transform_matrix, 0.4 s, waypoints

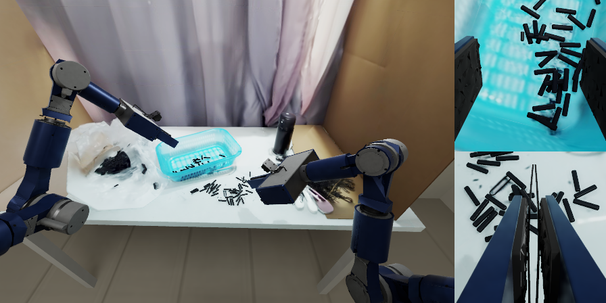R 495 -75 87, 46 54 -70, 76 -65 0, 5. L 643 194 133, 30 -53 -79, -78 -61 11, 49. Base. Head 0 40. Camera 115 1 522, 77 0 -64, 0 -100 0
right matrix: 0.462 0.757 0.463 0.495 0.530 -0.654 0.540 -0.075 0.711 -0.004 -0.703 0.087; gripper: 0.005
left matrix: 0.545 -0.782 0.302 0.643 -0.583 -0.613 -0.533 0.194 0.602 0.115 -0.790 0.133; gripper: 0.049
base: 0.000 0.000 0.000
head: 0.000 0.699

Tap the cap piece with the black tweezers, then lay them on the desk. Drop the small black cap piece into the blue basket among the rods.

right matrix: 0.452 0.771 0.449 0.485 0.549 -0.637 0.542 -0.090 0.704 0.001 -0.711 0.072; gripper: 0.000
left matrix: 0.546 -0.775 0.317 0.641 -0.582 -0.623 -0.522 0.196 0.603 0.100 -0.792 0.139; gripper: 0.050
head: 0.000 0.696
